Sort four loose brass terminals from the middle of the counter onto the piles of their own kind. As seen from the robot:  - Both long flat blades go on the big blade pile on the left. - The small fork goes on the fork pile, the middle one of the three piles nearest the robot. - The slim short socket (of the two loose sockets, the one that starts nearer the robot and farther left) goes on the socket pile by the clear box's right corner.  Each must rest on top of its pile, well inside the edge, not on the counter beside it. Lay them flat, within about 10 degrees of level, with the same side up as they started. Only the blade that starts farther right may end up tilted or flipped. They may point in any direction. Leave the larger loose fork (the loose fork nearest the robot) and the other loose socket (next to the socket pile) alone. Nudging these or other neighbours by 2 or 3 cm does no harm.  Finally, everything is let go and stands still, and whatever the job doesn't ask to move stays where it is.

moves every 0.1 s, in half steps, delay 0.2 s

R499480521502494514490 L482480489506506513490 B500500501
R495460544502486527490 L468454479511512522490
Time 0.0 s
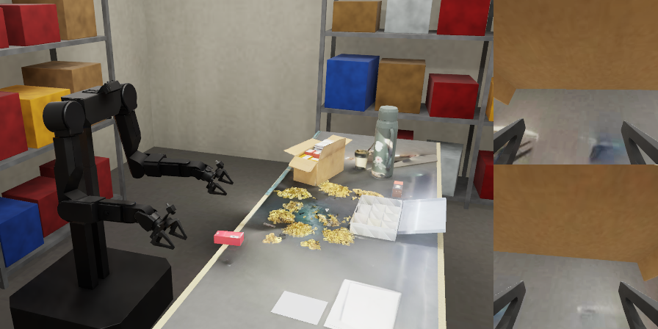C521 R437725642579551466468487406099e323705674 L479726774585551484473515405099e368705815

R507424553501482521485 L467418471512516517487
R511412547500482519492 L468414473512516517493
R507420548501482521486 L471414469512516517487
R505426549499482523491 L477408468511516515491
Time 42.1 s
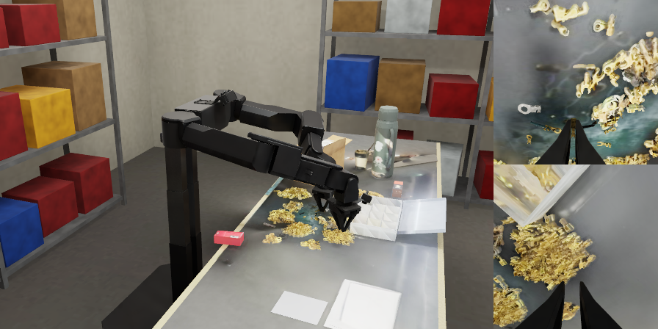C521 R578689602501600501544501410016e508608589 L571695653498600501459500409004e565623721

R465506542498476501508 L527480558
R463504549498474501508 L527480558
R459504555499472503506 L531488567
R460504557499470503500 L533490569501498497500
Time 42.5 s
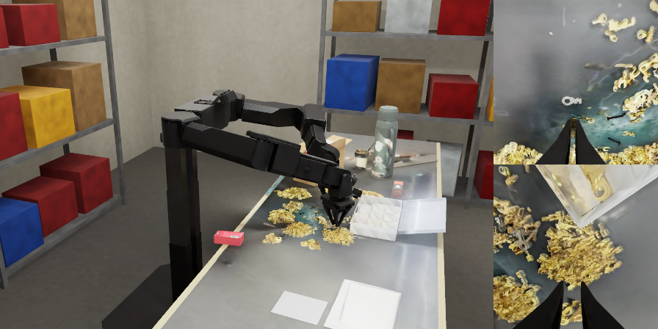C521 R573689612501600501558500418022e507606588 L577691666498600500460499408004e567619733

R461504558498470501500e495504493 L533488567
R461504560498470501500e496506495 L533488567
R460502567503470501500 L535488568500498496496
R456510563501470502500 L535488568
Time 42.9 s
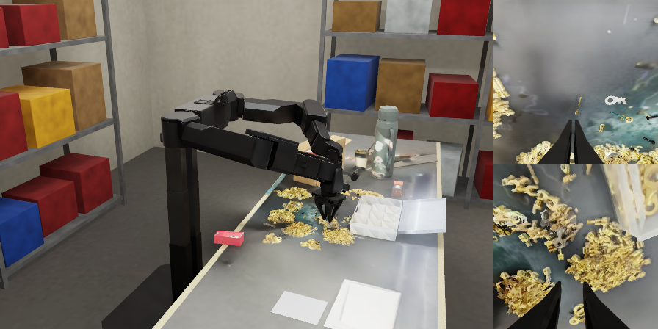C521 R568688622501600500571499430023e507605588 L582691680497600500461499408003e568618746

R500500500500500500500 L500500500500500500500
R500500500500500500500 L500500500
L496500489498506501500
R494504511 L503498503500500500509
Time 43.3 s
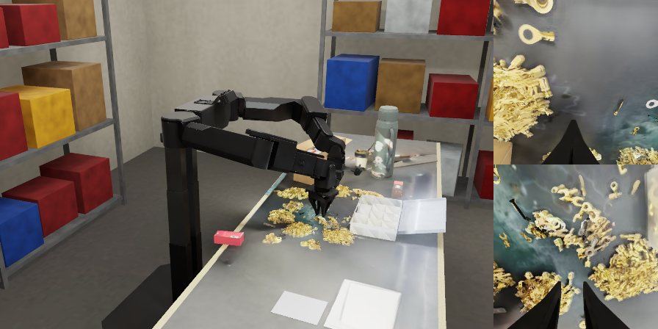C521 R566689626501600500576499435023e507605588 L585691687498600501462500408000e567617754

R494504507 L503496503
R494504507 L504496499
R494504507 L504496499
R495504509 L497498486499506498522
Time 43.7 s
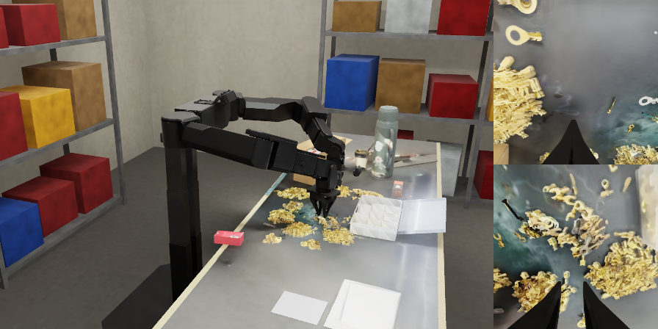C521 R566689626501600500576499435023e507605588 L585691687497600500461499408000e567617753

R495504509 L488498475499512498522
R496502506 L479498459501518497513
R496502506 L473500448501522497500
R496502506 L471500447501520497500
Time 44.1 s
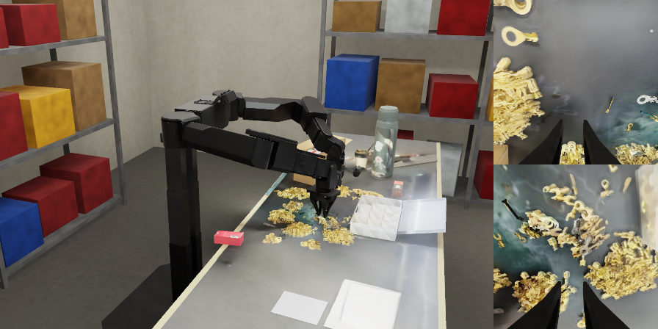C521 R566689626501600500576499435023e507605588 L585691686497600500459499409020e567617752

R496502506 L484498470501512497500
R496502506 L491506482501510497500
R496502506 L494514485500510496500
R497502503 L493516483499508498500
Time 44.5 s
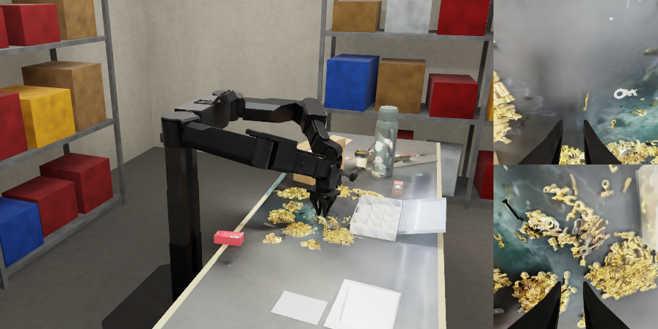C521 R566689626501600500576499435023e507605588 L580692679497600500449499414021e568617747

L492518484500508500500
L491520488
L494520490
L497520493
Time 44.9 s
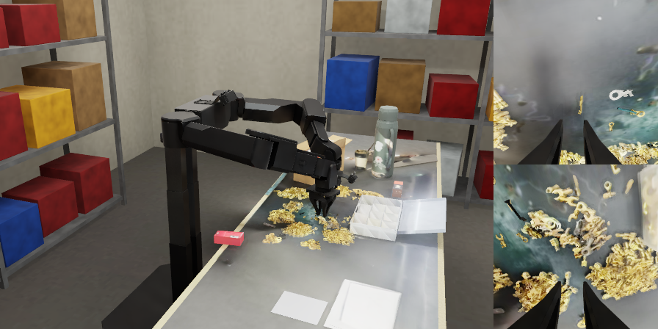C521 R565689627501600500577499436023e507605588 L579694677498600499446498416021e568618746

L500522494
L500518494
L500512494
L500506494
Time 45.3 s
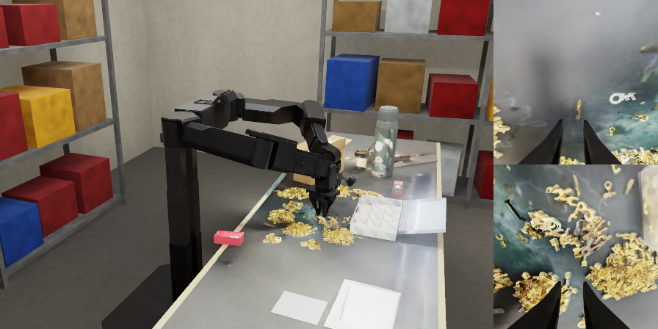C521 R565689627501600500577499436023e507605588 L579696677498600499445498416021e568619745

L502506493
L502506493
L502506493
L500506494
L500506494
L499506496
L499506498
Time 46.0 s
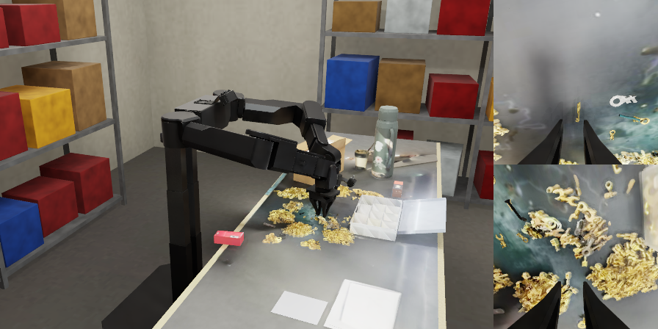C521 R565689627501600500577499436023e507605588 L579697677498600500445499416021e568620745

L499506498
L499504496
L501500497
hold
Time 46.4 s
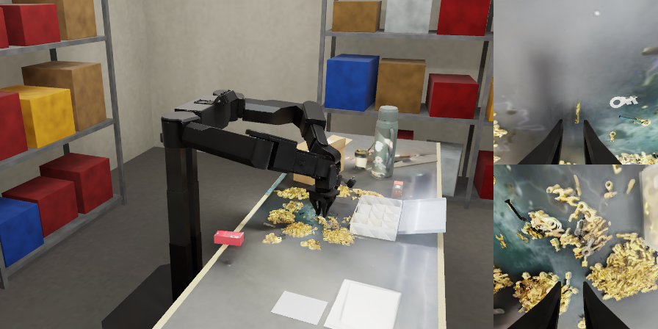C521 R565689627501600500577499436023e507605588 L579697677498600500445499416021e568620744

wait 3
L497504499
L495510498
L493516498
L493518498
L496516501
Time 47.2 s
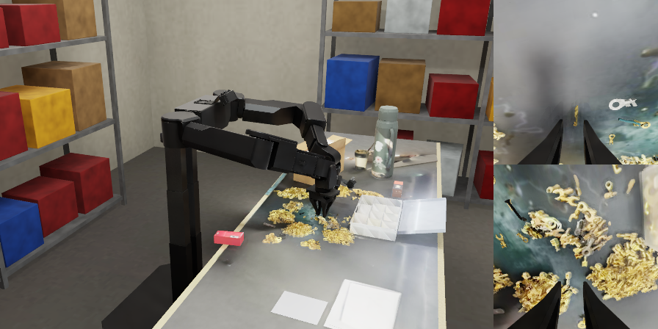C521 R565689627501600500577499436023e507605588 L579698676499600500445499417021e568621744

L500514504
L498514507
L498512505500500500495
L498512507502500499495
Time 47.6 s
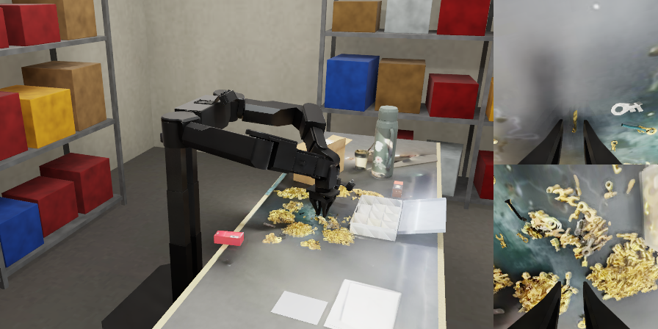C521 R565689627501600500577499436023e507605588 L578700676499600500445499417021e568622744

L498512507502500499495
L496512506500500500495
L496512506500500500495
L493512505501500502495
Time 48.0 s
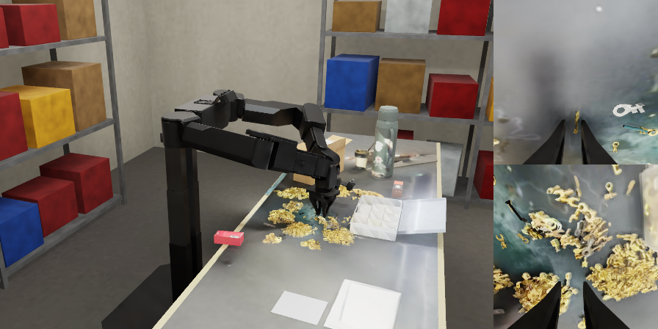C521 R565689627501600500577499436023e507605588 L579701677500600500445500416014e568622744

L493512503501500502495
L493512503501502502495
L490512502501502502495
L489512500501502502495
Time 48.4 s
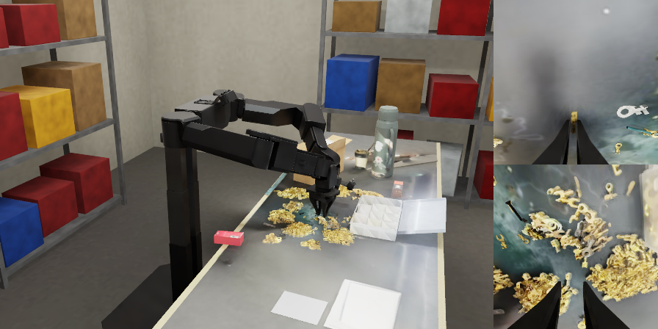C521 R566689627501600500577499436023e507605588 L580701677500600500446500416004e568622744

L489512500
L489512500
L489512500501502502509
L489512500
L489512500
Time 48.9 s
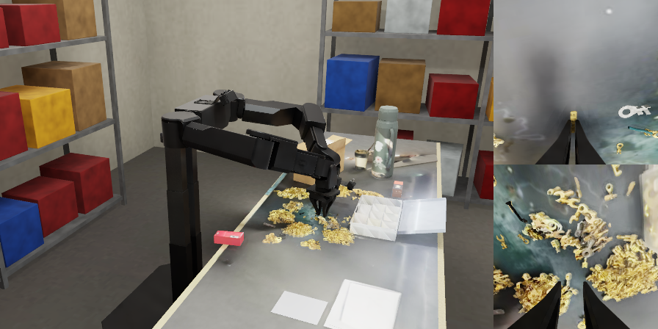C521 R566689627501600500577499436023e507605588 L580701677500600500446500416004e568622744

L489512500
L489512500
L489512500
L489512500
L489512500
L489512500
L489512500
L489512500
L489512500
L489512500
L489500500
L489486500
L492462501
L495438504498500501500
R493500509500496500500 L514432525497496499500
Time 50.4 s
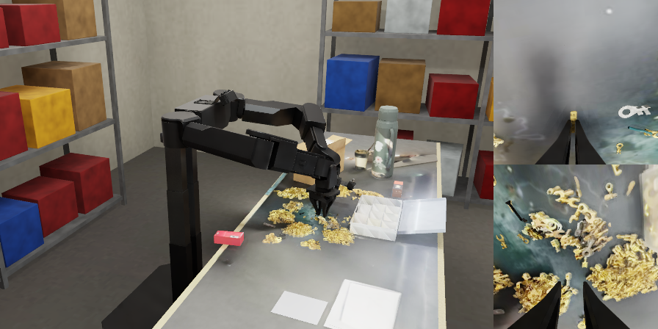C521 R565689627501600500577499436023e507605588 L579700678499600501446501416004e568621745

R488500520500492500500 L528440549497490497500
R488500520500492500500 L530458555497488499500
R484498526500488500500 L526470554497490499500
R480498536500484500500 L528474555497490497500
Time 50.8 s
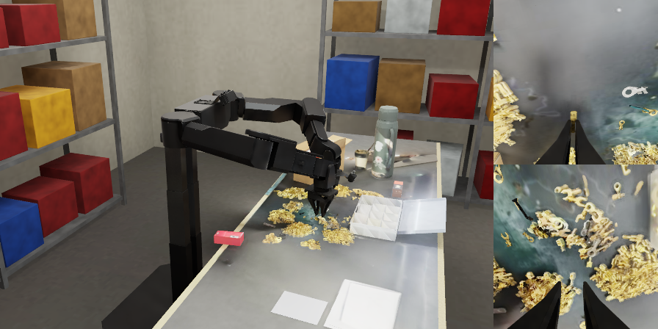C521 R564689628501600500578499438023e507605588 L581693683499600502449501414004e568617749

R477498541500482500500 L530478561497490499500
R474498555500476500500 L535480566497488499500
R470500566500472500500 L533480562497488497500
R473498556500476500500 L529482551497490497500
